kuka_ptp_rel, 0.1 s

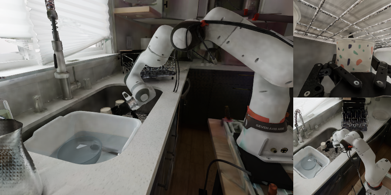R joints -8 56 -10 -93 117 129 -149, 749 -90 -166, 75 47 -47, -55 83 -5, 79. Camera 296 625 305, 25 -90 -37, -96 -26 0

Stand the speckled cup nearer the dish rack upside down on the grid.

PTP_REL {A1 0.03, A2 0.02, A3 0.03, A4 0.04, A5 0.00, A6 0.03, A7 0.13}
GRIP(78.3)
